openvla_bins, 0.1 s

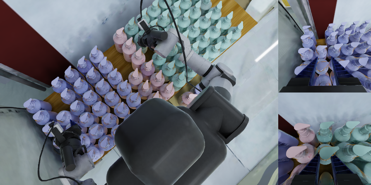R 13 -319 1109, -45 -39 81, 76 -64 11, 32. L -354 152 959, -43 -51 74, 83 -56 9, 50. Camera 1230, 0 -17 -99

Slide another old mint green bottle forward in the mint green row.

128 128 128 128 128 128 0 128 128 128 128 128 128 124
